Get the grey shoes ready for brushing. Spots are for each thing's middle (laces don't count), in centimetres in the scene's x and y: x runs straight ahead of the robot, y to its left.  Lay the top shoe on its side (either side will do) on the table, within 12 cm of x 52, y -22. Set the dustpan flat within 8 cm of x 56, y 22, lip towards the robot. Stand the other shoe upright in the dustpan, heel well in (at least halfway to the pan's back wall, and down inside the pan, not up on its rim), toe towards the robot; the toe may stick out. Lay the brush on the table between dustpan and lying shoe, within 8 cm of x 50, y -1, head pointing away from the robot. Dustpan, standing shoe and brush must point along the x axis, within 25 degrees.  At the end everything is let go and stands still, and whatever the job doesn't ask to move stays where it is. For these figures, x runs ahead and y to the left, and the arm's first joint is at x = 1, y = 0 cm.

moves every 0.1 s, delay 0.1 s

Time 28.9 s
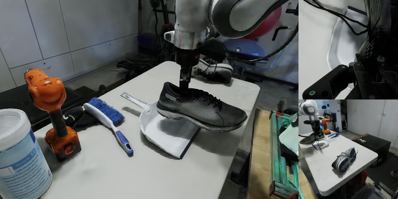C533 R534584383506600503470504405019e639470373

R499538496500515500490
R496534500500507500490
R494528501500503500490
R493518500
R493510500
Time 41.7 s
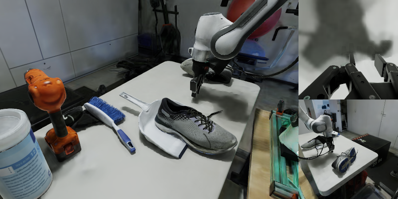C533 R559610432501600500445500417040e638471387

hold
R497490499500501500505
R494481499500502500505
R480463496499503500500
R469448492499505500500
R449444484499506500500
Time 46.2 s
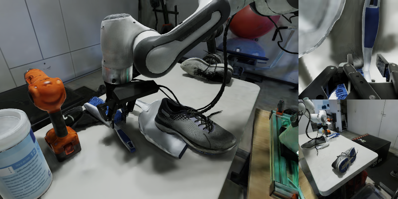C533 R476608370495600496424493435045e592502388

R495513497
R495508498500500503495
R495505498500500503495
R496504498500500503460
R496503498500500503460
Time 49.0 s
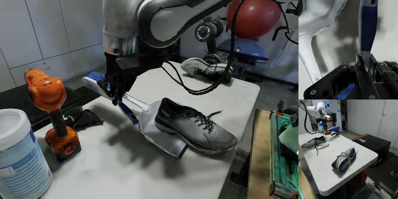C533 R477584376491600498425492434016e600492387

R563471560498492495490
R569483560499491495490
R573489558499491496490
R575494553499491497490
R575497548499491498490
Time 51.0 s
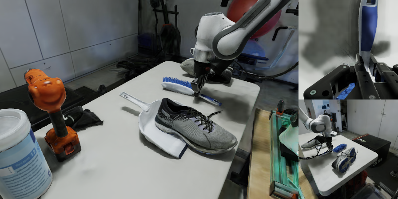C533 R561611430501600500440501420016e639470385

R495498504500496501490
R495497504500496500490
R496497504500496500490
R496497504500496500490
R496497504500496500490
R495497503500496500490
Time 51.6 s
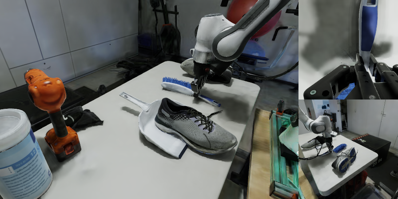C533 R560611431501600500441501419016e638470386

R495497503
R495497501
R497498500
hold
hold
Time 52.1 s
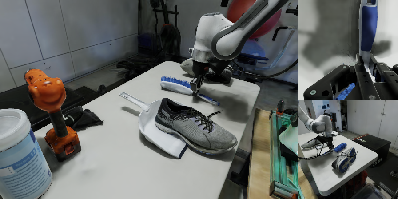C533 R559611432500600501444501417016e638471386

hold
R502500499
R502500499
hold
hold
hold
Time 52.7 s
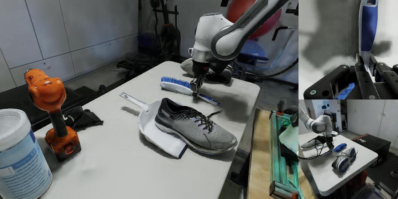C533 R559611432501600500444501417016e638471387

hold
R500499500500501500530
R500499500500501500530
R500499500500501500529
R501499499500501500520
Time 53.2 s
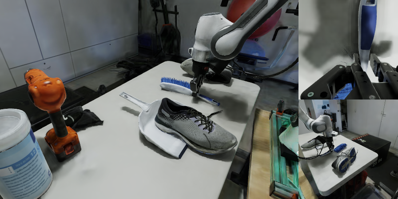C533 R559611432501600500444501417029e638471386

R501495499500501500511
R501490499
R501474499
R501460499
R501440498
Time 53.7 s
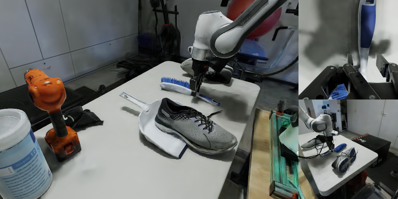C533 R559608432502600500444501417045e640470385

R501425497
R502416496
R502413495
R502429495499499503500
R502447495498499503500
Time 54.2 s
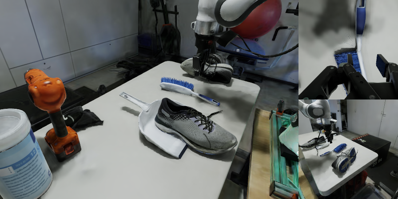C533 R559581433503600502442503418045e651468375

R501472495498499502500
R500490495497499502500
R498500495497499502500
R498503495497499502500
R498503495497499502500
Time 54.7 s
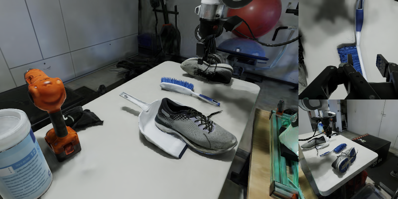C533 R560570433502600503442504418045e656468370

R498503495497499502500
R498503496498499501500
R498503497
R499502498
R499501499
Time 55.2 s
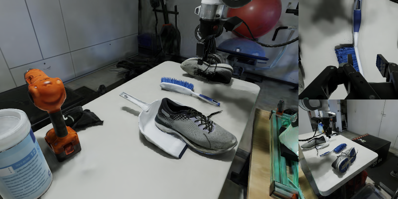C533 R559570432501600501443501418045e656468371

hold
hold
hold
hold
hold
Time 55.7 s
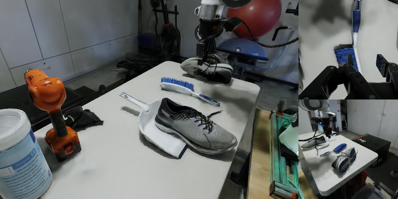C533 R559570431501600500443501418045e656468371

hold
hold
hold
hold
hold
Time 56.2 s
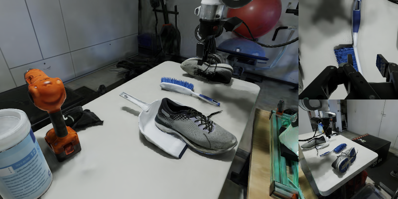C533 R559570431501600500443501418045e656468371

hold
hold
hold
hold
hold
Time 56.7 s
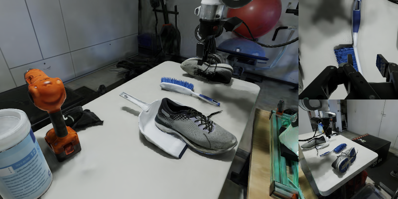C533 R559570431501600500443501418045e656468371

done
